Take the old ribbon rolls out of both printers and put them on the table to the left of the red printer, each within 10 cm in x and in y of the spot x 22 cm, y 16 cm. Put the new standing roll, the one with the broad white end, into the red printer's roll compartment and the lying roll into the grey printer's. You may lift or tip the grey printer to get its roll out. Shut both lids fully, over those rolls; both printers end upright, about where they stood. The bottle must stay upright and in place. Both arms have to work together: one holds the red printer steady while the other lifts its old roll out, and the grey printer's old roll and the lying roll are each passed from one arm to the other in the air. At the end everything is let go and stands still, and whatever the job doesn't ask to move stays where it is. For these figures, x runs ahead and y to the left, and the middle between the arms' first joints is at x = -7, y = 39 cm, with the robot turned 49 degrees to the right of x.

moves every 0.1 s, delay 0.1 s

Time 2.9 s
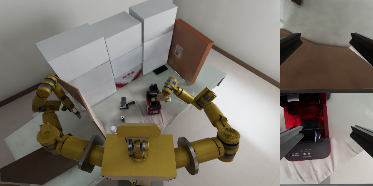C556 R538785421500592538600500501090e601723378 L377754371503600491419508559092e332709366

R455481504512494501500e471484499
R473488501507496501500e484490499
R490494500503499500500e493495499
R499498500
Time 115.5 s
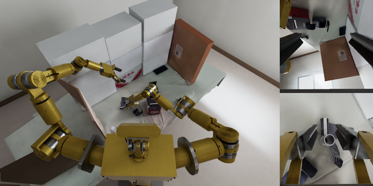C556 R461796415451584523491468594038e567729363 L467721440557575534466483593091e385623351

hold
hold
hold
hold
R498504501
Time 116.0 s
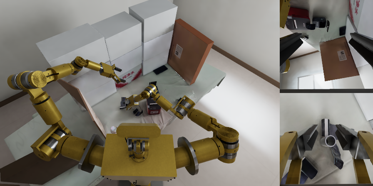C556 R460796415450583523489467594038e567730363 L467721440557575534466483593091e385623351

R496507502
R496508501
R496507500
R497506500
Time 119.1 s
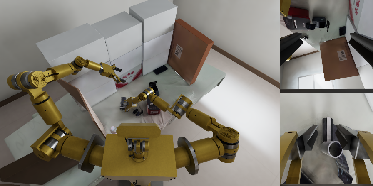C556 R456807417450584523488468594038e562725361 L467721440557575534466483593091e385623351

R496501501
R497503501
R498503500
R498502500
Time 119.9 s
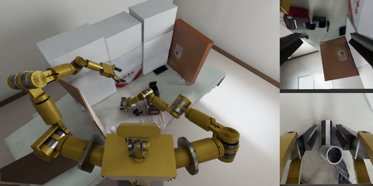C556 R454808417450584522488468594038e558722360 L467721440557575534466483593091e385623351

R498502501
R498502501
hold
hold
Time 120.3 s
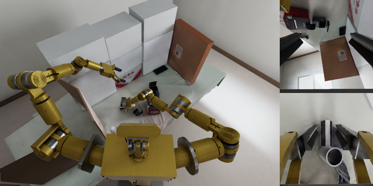C556 R453809418450584522488468594038e557721360 L467721440557575534466483593091e385623351

R499501500
R499502500
R498502500
R498502501
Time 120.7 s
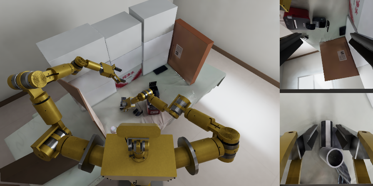C556 R453810418450584523488468594038e557720360 L467721440557575534466483593091e385623351

R499502500
R499502500
hold
hold
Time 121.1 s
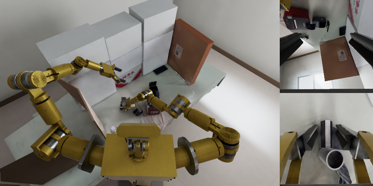C556 R452811418450584523488468594038e555718359 L467721440557575534466483593091e385623351

hold
hold
R500500500500500500494
R500500500500500500494
R500500500500500500489
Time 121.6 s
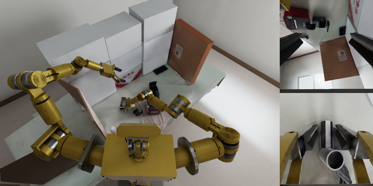C556 R452811418450584522489468594035e555718359 L467721440557575534466483593091e385623351

R500500500500500500489
R500500500500500500489
R500500500500500500489
R500500500500500500494
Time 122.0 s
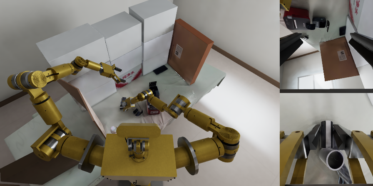C556 R452811418450584523489468594027e555718359 L467721440557575534466483593091e385623351

R500500500500500500494
R500500500500500500494
R500500500500500500504
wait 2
R498494500
R496488499
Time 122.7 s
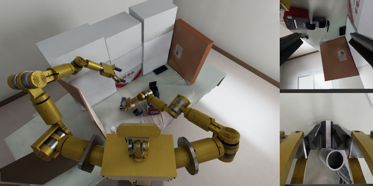C556 R452810418450584523489468594027e555718359 L467721440557575534466483593091e385623351

R496487500
R497487501
R498486500
R498485501
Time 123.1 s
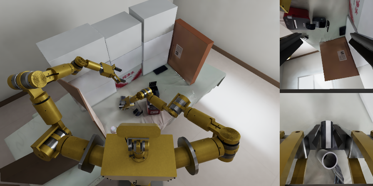C556 R451805418450584523488468594027e555716359 L467721440557575534466483593091e385623351

R499486502
R499486501
R499490501
R499490502
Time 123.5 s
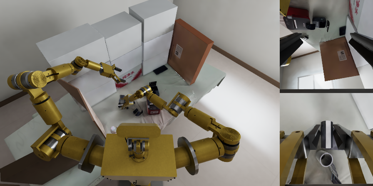C556 R450799418450583523488467594027e555715360 L467721440557575534466483593091e385623351

R499487501
R499485501
R499486501
R499486501
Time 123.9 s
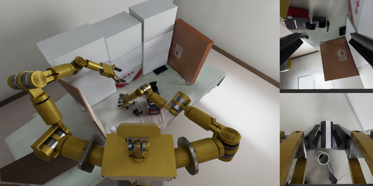C556 R449794418450584523488467594027e555713361 L467721440557575534466483593091e385623351

R499490501
R500496501
hold
hold
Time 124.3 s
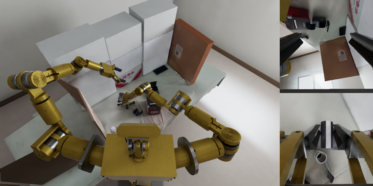C556 R449790418450583523488467594027e555712361 L467721440557575534466483593091e385623351

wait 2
R500499502499501501500e500498500
R500496505498503502500e502499502
R501492509496507504500e505501504
R501487512494510507500e509503507
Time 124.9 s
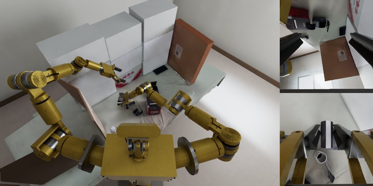C556 R449790419449583522492470595027e556712362 L467721440557575534466483593091e385623351

R503483517493512508500e512504510
R506480521492515509500e514504510
R506476523490516511500e517505512
R509474525489517512500e519505513
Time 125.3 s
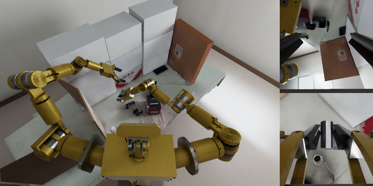C556 R449780426442578524516482597027e561713366 L467721440557575534466483593091e385623351

R510470525487518514500e522506513
R513468525487518514500e523506513
R516468524486518514500e524505513
R517466523485517514500e525505512
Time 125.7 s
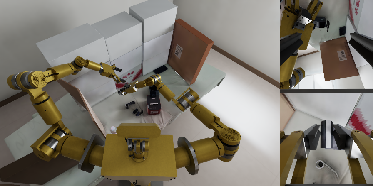C556 R453766436433569527544508590027e570715371 L467721440557575534466483593091e385623351

R519466522485517514500e526504512
R519465518485516514500e527505511
R522467515485514513500e527505510
R521468513486513513500e527505509
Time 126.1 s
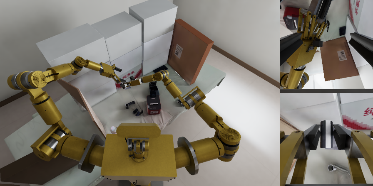C556 R460751443425560528559540570027e581717376 L467721440557575534466483593091e385623351

R521470510487511512500e526504508
R521473507487510511500e524503506
R519475505488509510500e522502505
R517479503490507508500e520501504
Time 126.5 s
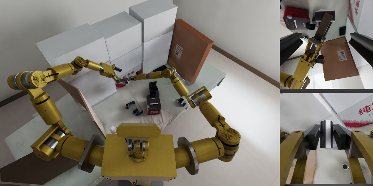C556 R468737446419551530559564549027e591718378 L467721440557575534466483593091e385623351

R515483501491505506500e516501503
R513486500493504505500e513501502
R509490501495503504500e511501501
R505495500497502502500e506501501
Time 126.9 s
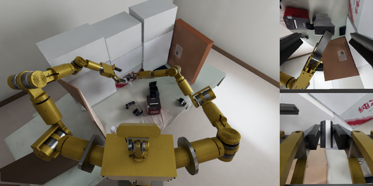C556 R473730446417547529555576535027e597719380 L467721440557575534466483593091e385623351

R502499500e503501500
hold
hold
hold
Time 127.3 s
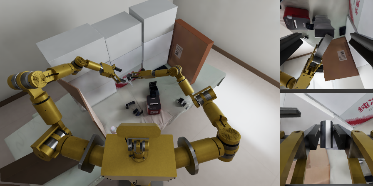C556 R474729446416546529555577533027e599719380 L467721440557575534466483593091e386623352

hold
L506507503e505504506
L516520507e513510515
L518525506499501501500e514512517
L509515501e507507510
L502504500
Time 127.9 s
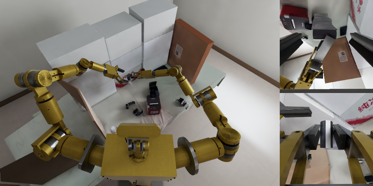C556 R474729446417546529555577533027e599719380 L472727442557575534467483593091e389626355

hold
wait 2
L504505502e502503504
L513515507e508510511
L514518506e510511513
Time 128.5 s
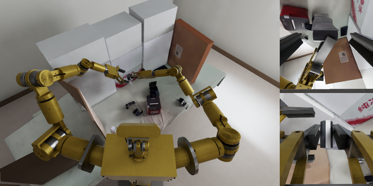C556 R474729446417547529555577533027e599719380 L474729443557575534467483593091e390627357

L507511501e506506506
L502504500
hold
hold
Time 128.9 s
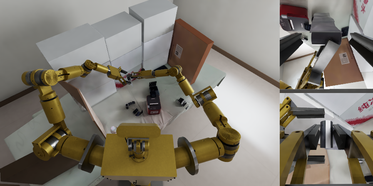C556 R474729446417547529555577533027e599719380 L477733444557575533467484593091e392630360

hold
L500500500500500500494
L500500500500500500494
L500500500500500500489
L500500500500500500489
L500500500500500500489
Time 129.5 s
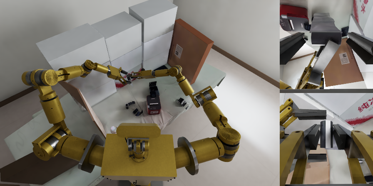C556 R474729446417547529555577533027e599719380 L477733444557575533467484593080e392630360

L500500500500500500489
L500500500500500500489
L500500500500500500489
L500500500500500500489
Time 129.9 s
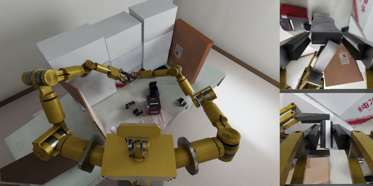C556 R474729446417547529555577533027e599719380 L477733444557575533467484593063e392630360

L500500500500500500489
L500500500500500500489
L500500500500500500489
L500500500500500500494
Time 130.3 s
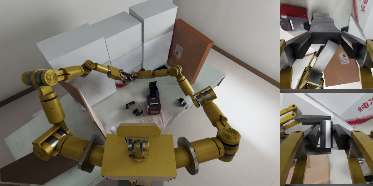C556 R474729446417547529555577533027e599719380 L477733444557575534467483593055e392630360

L500500500500500500494
L500500500500500500494
L500500500500500500504
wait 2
R500500500500500500521
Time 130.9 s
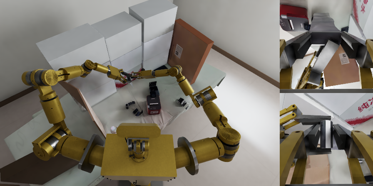C556 R474729446417547529555577533027e599719380 L477733444557575534467483593054e392630360

R500499500500500500521
R500500500500500500515
hold
hold
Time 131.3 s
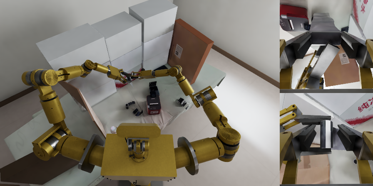C556 R474729446417547529555577533046e599719380 L477733444557575534467483593054e392630360

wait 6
L500499500502503501500e498501501
L502498502508511505500e497503503
L503497505514519508500e497505506
L502496507515522509500e496507507
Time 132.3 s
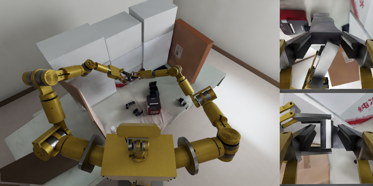C556 R474729446417547529555577533046e599719380 L478732445557575534480473594054e392630360

L501497507513520509500e496507507
L500498506509513506500e497505505
L500500503504504502500e498501502
hold
